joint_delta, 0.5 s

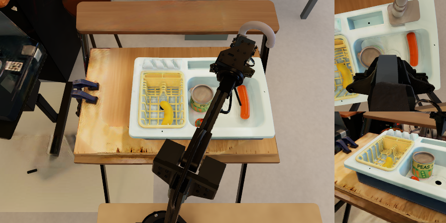R joints -24 13 -17 6 80 -17, 377 -147 146, 21 -4 -98, -14 -99 1, 27. Camera -5 -2 723, 44 1 -90, 3 -100 0

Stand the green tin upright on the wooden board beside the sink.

R532540523476515562499
